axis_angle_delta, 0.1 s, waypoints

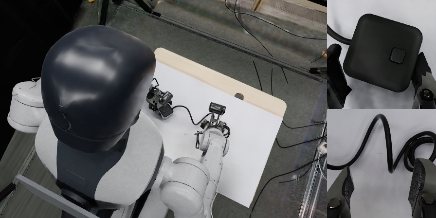R 317 -278 129, 54 10 -84, 16 -99 -1, 62. L 301 -36 38, -16 -75 -64, -98 21 0, 69. Camera -7 -178 1291, 24 11 -96, 44 -90 0

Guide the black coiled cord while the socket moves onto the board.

right position: 0.3 -0.5 0.0; rotation: -0.76 -0.62 0.18 0.4; gripper: 6.0
left position: 0.0 0.0 0.1; rotation: 0.01 0.72 -0.70 0.6; gripper: 5.0
